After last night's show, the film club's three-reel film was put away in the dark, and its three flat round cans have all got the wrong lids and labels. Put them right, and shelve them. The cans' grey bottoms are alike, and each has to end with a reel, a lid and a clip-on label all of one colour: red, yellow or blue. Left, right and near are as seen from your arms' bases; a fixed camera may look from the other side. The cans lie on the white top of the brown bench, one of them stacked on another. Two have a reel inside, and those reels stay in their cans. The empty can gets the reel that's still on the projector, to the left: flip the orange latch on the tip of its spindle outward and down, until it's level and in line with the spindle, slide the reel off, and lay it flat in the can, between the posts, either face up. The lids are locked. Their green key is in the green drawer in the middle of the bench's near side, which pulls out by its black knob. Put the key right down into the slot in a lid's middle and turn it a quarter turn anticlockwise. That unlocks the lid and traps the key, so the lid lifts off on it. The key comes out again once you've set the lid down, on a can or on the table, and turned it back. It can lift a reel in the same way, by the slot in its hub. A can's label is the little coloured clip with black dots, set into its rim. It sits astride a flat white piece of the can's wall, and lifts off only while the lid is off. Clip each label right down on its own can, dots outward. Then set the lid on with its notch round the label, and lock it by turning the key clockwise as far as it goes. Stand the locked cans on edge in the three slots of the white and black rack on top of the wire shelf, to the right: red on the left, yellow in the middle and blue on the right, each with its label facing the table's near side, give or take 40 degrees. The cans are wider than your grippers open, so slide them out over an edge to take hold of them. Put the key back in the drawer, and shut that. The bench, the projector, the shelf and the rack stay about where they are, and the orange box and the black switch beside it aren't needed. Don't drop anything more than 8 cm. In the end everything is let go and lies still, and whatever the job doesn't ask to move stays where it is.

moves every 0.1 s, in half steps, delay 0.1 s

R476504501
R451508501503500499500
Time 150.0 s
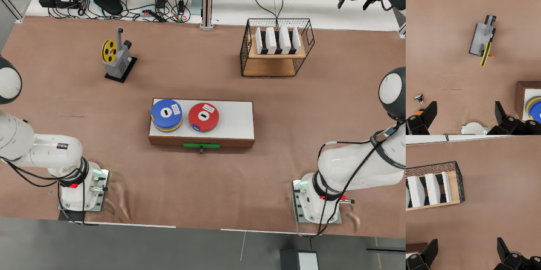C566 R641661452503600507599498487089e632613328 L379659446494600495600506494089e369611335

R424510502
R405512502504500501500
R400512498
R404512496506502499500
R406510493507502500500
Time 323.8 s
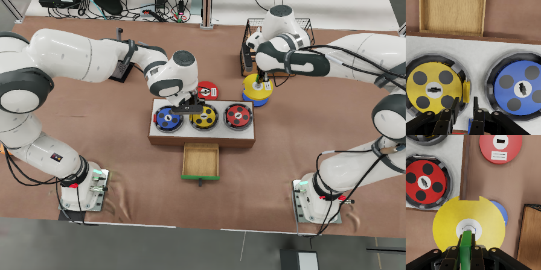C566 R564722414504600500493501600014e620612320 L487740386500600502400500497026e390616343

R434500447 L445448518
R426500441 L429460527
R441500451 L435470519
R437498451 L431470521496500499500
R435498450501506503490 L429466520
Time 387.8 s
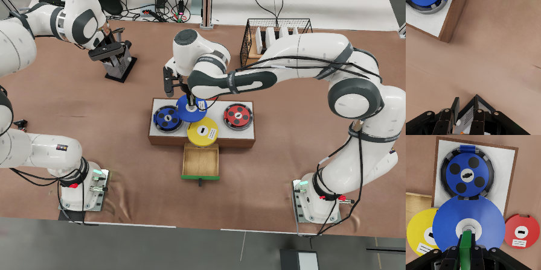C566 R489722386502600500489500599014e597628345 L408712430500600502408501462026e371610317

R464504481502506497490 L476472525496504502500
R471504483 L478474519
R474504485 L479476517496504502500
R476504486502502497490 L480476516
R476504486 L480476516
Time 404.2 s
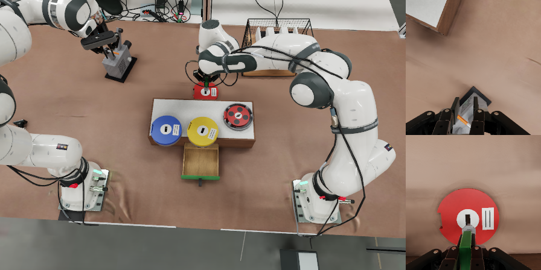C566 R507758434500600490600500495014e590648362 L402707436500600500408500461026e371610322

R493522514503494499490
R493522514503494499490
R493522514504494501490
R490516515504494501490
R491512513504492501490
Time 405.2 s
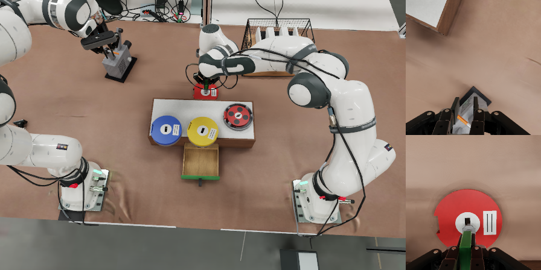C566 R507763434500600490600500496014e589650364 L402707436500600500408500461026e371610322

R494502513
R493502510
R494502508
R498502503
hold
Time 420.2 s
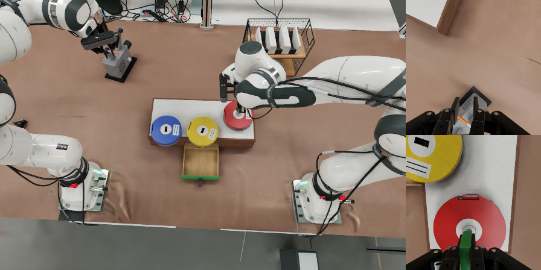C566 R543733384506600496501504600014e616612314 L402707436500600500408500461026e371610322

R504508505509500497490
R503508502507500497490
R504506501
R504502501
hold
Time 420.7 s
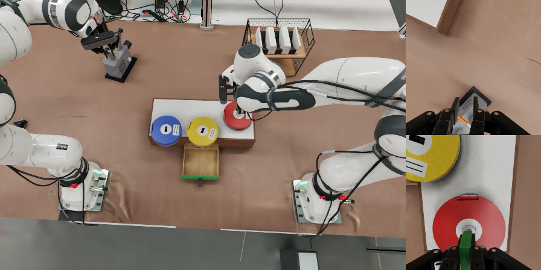C566 R543734385507600499501501600014e616612314 L402707436500600500408500461026e371610322

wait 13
R500504500
R501510498
R501512498
R501518498500484500490
R500522500500470500490
R498522499500488500490
R498522496499514502490
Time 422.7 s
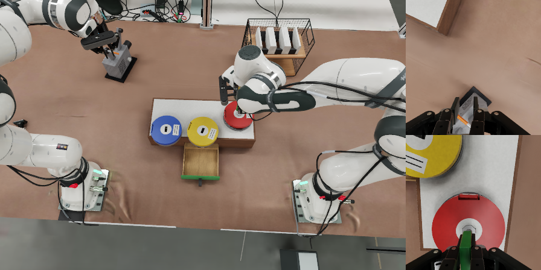C566 R544735385507600501496499600014e616612314 L402707436500600500408500461026e371610322

R497520498497532501490
R497520498497540501490
R497520498497514501490
R496520499497484501490
R496520499496480502490
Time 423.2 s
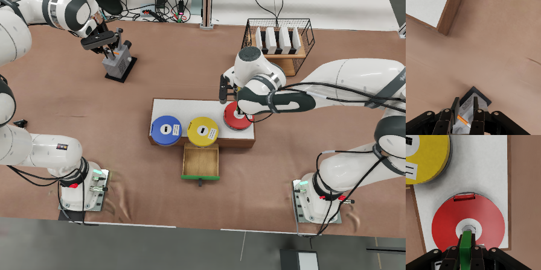C566 R544736385508600501509498600014e616612314 L402707436500600500408500461026e371610322

R497520498494482501490
R497518498494490501490
R497518498496492499490
R497518498496494499490
R497518498494494501490
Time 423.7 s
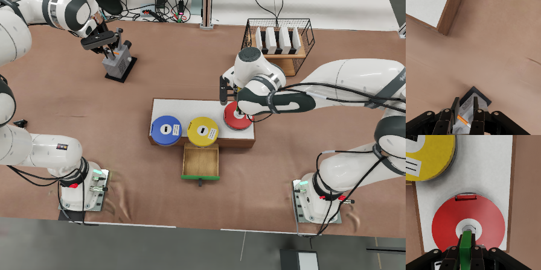C566 R544736385507600502503498600014e616612314 L402707436500600500408500461026e371610322

R497518498494496501490
R497516498
R496514499
R496514499
R496512478
R497512455
R494510429
R497508404
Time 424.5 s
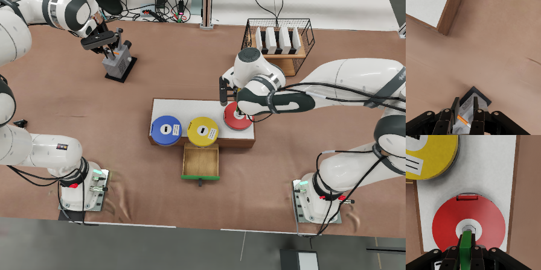C566 R544736385508600501501499600014e616612314 L402707436500600500408500461026e371610322

R497508385
R503506380
R509506396
R514504411
R515504423500506500490
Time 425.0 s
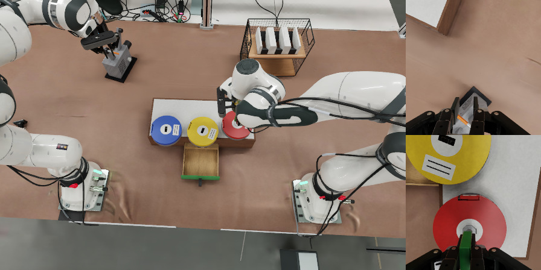C566 R541737372507600501498500600014e617612307 L402707436500600500408500461026e371610322

R514504432498508499490
R513502437497508501490
R511502440497508501490
R512502446497508501490
R512502453497508501490
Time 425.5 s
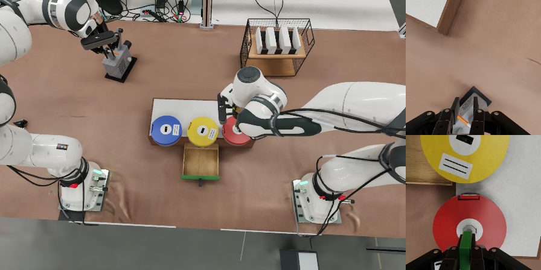C566 R542737366507600501497499600014e619612301 L402707436500600500408500461026e371610322

R510502459497508501490
R510502463497508501490
R510502466497508501490
R510506471497518501490
R509510475497528501490
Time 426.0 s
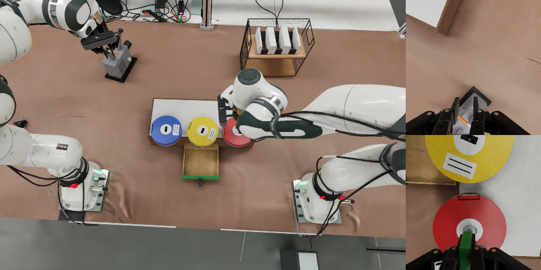C566 R542737364507600501497499600014e619612300 L402707436500600500408500461026e371610322

R510514478497534501490
R510514478497566501490
R510514478497596501490
R511514476496618502490
R511514476494626501490
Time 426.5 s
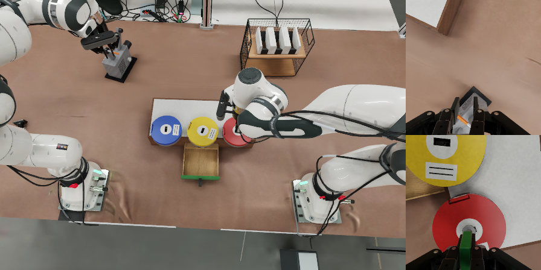C566 R542737364507600500531498595014e619612299 L402707436500600500408500461026e371610322

R511514476494630501490
R509514475496632499490
R509514475496632499490
R510514473497632501490
R510514473497632501490
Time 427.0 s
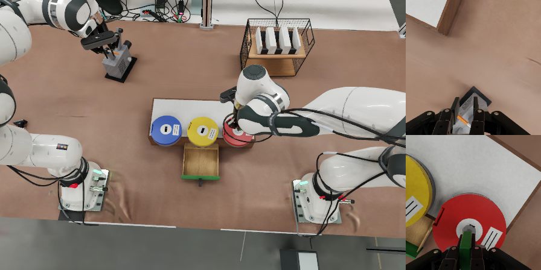C566 R542737364503600495591499542014e618612297 L402707436500600500408500461026e371610322

R510514473497632501490
R510514473497592501490
R509514472497554501490
R509514475497528501490
R512512479497518501490
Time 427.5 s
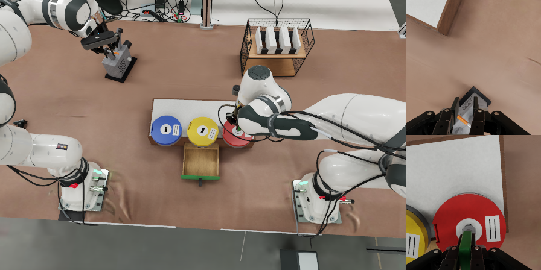C566 R541737364499600494599500485014e617613292 L402707436500600500408500461026e371610322

R512512479497514501490
R512512479498514499490
R512512479498512499490
R512512479498512499490
R512512479498512499490
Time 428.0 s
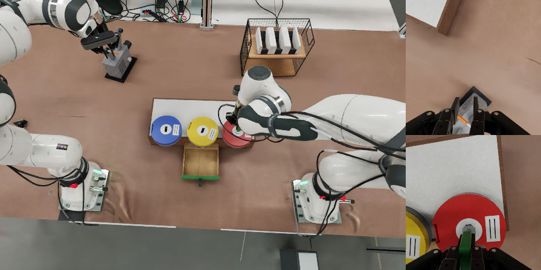C566 R541737363499600494599500483014e617613292 L402707436500600500408500461026e371610322

R512512479498512499490
R510488485497508501490
R507462490497506501490
R492436494494502501490
R476410501494500501490
R444418501
R423438500
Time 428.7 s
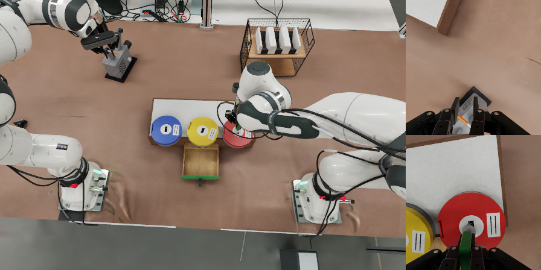C566 R539731363499600491599500483014e617613292 L402707436500600500408500461026e371610322

R411464496
R431484492
R423496490494502498490
R415498494496502499490
R401496494497502501490
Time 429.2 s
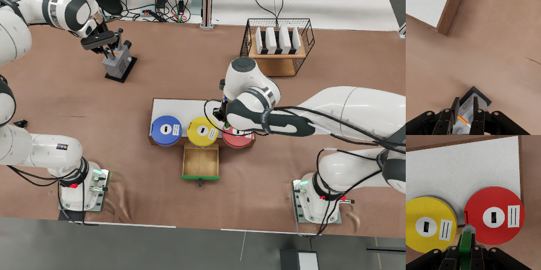C566 R527726363499600494599500485014e614613297 L402707436500600500408500461026e371610322

R413494493
R412498480503496502490
R415502472511490502490
R412506463516488501490
R417510445523482501490
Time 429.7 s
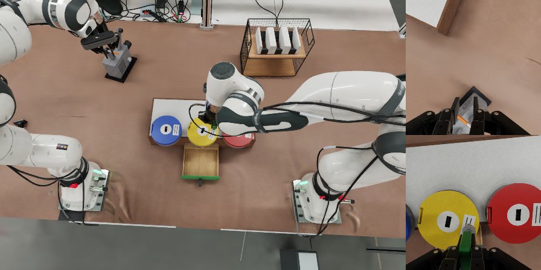C566 R512728360501600499600499491014e612613311 L402707436500600500408500461026e371610322

R424514430528476502490
R438518423532472499490
R454520421534470496490
R465524426535470494490
R472528433536470493490
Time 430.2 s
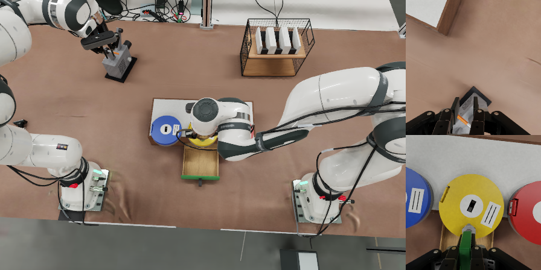C566 R501732349500598521599497511014e608615320 L402707436500600500408500461026e371610322

R482538445537472488490
R488544456537474484490
R491550467537476481490
R488554478537476481490
R488564489537478481490
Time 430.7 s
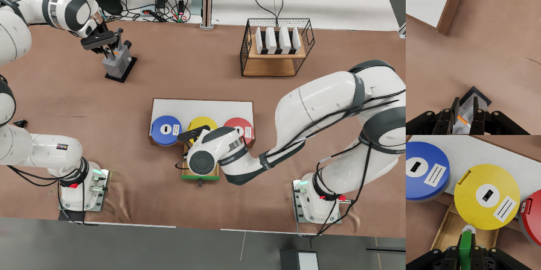C566 R498739338500589546594484531014e601619325 L402707436500600500408500461026e371610322

R490572501538478479490
R491580511537480477490
R492578516537482477490
R491556513528490483490
R491546513522494488490
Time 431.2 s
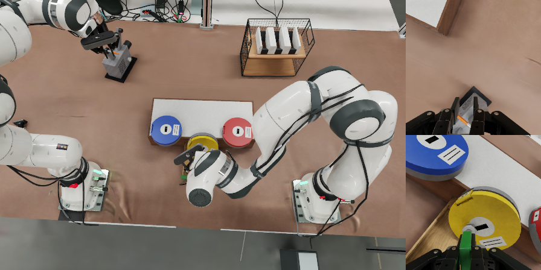C566 R498754337501576565583463542014e586628331 L402707436500600500408500461026e371610322

R493534522520498492490
R493528524519498493490
R496522521518500495490
R496516514513502499490
R495510511511504502490
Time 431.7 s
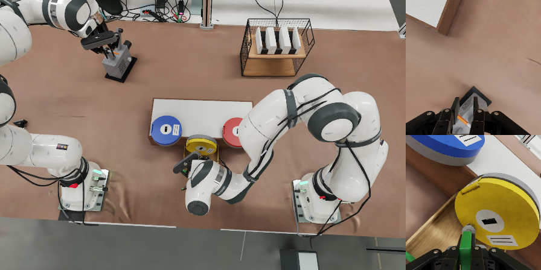C566 R498764338502570571577453544014e577636332 L402707436500600500408500461026e371610322

R495504511508506503490
R495500511508506503490
R495500511508506503490
R494504508508504503490
R494504508508504503490
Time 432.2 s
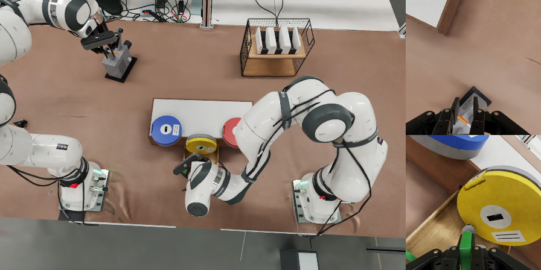C566 R498766338503569572577452543014e575638333 L402707436500600500408500461026e371610322

R494504508507504504490
R496506509505506503525
R496506509505506503525
R497506508505506503525
R500500500500500500514
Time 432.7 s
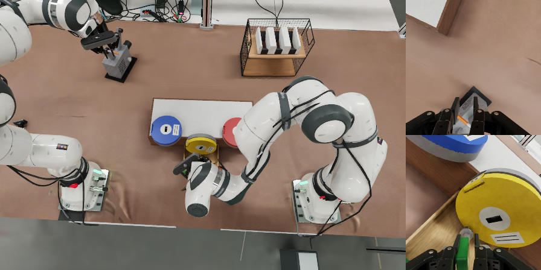C566 R497766339502568573577452542030e575638332 L402707436500600500408500461026e371610322

R500500500
hold
hold
R499504502502502501500
R498510503503504502500
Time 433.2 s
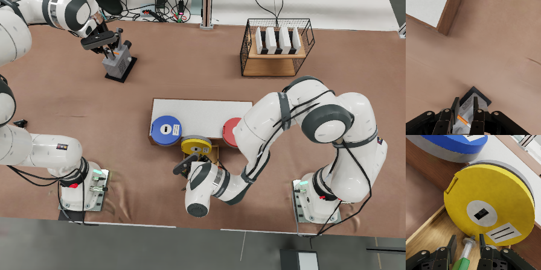C566 R497766339502568573577452542039e575638332 L402707436500600500408500461026e371610322

R498510503503504502500
R497510501503504502500
R497508498502504504500
R498506496
R498506496
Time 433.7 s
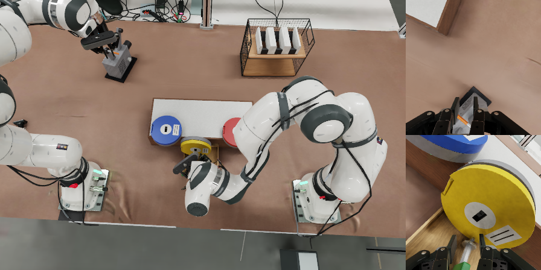C566 R497766340503568574577452542039e575639333 L402707436500600500408500461026e371610322

R498506496
R498506496
R498506496
R498504496
R499504497
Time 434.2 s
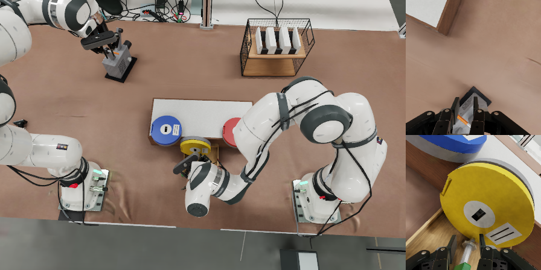C566 R497766340502567574578452541039e574639332 L402707436500600500408500461026e371610322

R499504497
hold
R501482488
R500460478
R503430452504510508500
R508404426507518514500
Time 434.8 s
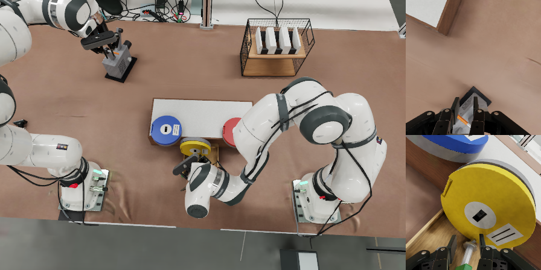C566 R496766338502568574578453541039e574639331 L402707436500600500408500461026e371610322

R516398410511526524500
R523402407515530532500
R523422436513524523500
R523448443514526526506
R522470445512532529506
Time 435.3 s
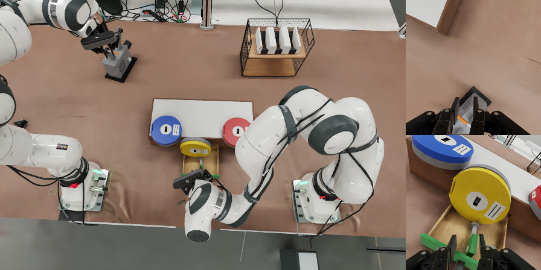C566 R496756321500564577589465529039e573637323 L402707436500600500408500461026e371610322

R520498441514534533509
R514524435513536535500
R512528450511528524500
R507546461509528526500
R503556473510530528500
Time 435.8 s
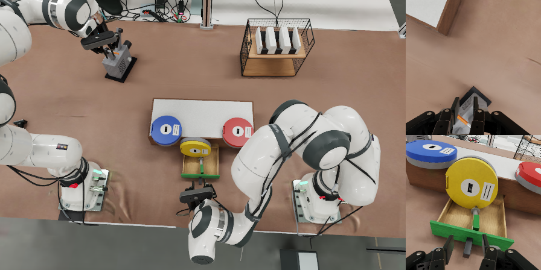C566 R498760310500558582598484512048e567641315 L402707436500600500408500461026e371610322

R499538487509524523500
R497528522508520517500
R494518556508516517500
R493506568507512514500
R495494583503508509500e515478517
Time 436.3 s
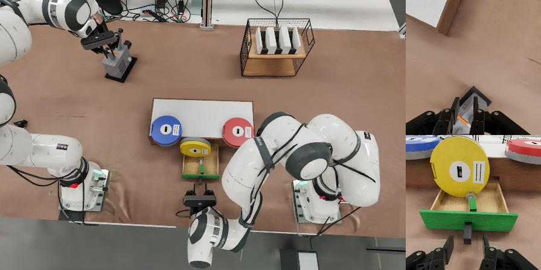C566 R499770310503554584600496499048e561650312 L402707436500600500408500461026e371610322

R499488588501504506500e524466525
R501482578
R504472584
R507466594
R510464586
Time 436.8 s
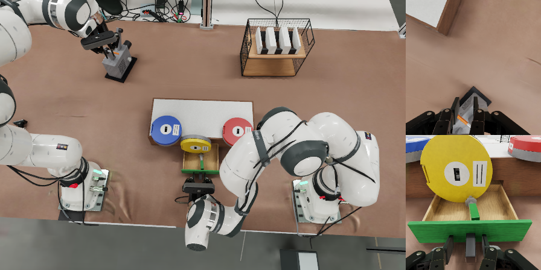C566 R498774324505553585600499495048e561651315 L402707436500600500408500461026e371610322

R512462597
R514458624
R515458633e546446533
R516458657508502498500e545448537
R516458657511502498500
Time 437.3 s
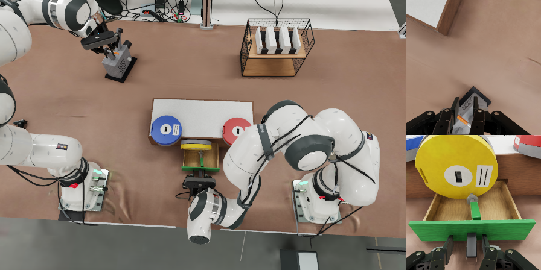C566 R498775326501558582600501497048e563647318 L402707436500600500408500461026e371610322

R517458655512504496500
R519458649515504496500
R500500500500500500500
R500500500
R500500493
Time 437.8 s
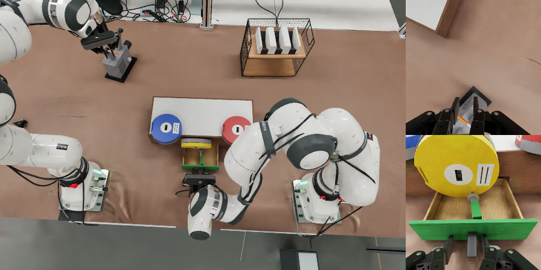C566 R498775327501559581600502498048e564646318 L402707436500600500408500461026e371610322

R497494493
R496478524
R500470555
R502462583
R503458586
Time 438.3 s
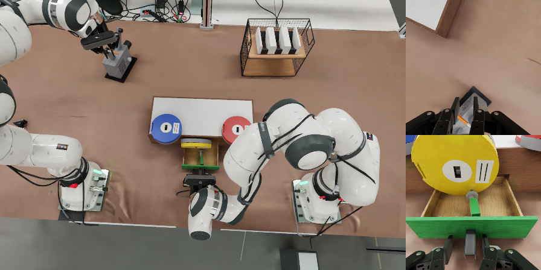C566 R498777327501559580600502498048e564647318 L402707436500600500408500461026e371610322

R506450614507502500500
R509442638513504499500
R511442639516504498500
R511442639517504497500
R511442635517504497500
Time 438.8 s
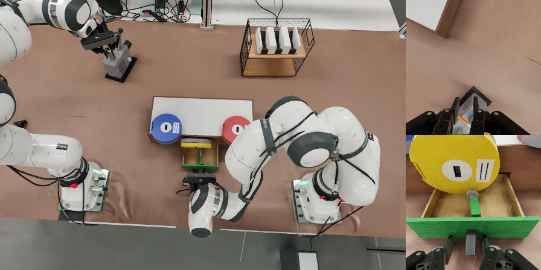C566 R498777328500562578600503498048e565645319 L402707436500600500408500461026e371610322

R512444633519504496500e532464517
R514444631519504496500e532464514
R514444631519502496500
R514444631518504495500
R513444629518504495500
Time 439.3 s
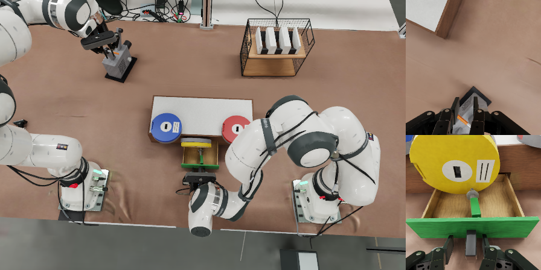C566 R497776329500562578600503498048e565645320 L402707436500600500408500461026e371610322

R513444629518504495500
R517438648522504496500
R517438648523504494500
R515438647523504494500
R500500500500500500500
R500500500
